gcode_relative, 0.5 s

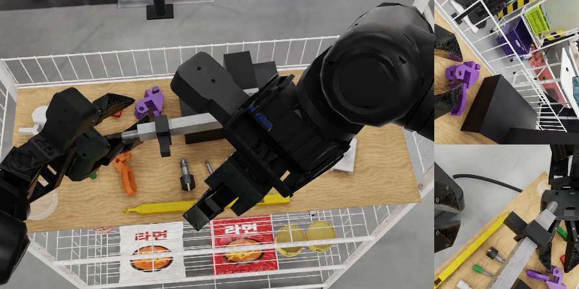R 449 47 134, 0 42 -91, 71 -64 -30, 11. L 654 139 49, 67 -55 -50, -71 -68 -19, 31. Camera 239 38 774, 43 -3 -90, -8 -100 0

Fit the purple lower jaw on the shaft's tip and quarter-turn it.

T1 G91 G1 X0.0 Y0.0 Z0.0 A0.0 B0.0 C0.0 S10.6
T2 G91 G1 X5.4 Y-4.1 Z-4.9 A0.3 B0.2 C0.0 S0.0
